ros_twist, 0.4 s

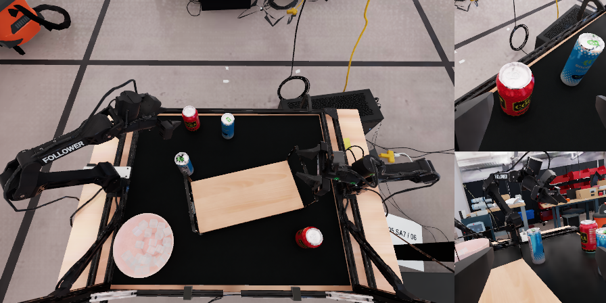R 26 -223 222, 20 97 12, 97 -18 -15, 80. L 208 218 217, 54 -63 -56, -71 -70 9, 80. Camera -249 6 924, 41 1 -91, 1 -100 -1

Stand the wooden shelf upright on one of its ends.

right_twist: {linear: {x: -0.009, y: 0.018, z: 0.067}, angular: {x: -0.24, y: -0.39, z: 0.00}}
right_gripper: {position: 0.080}
left_twist: {linear: {x: 0.000, y: 0.000, z: 0.000}, angular: {x: 0.00, y: 0.00, z: 0.00}}
left_gripper: {position: 0.080}
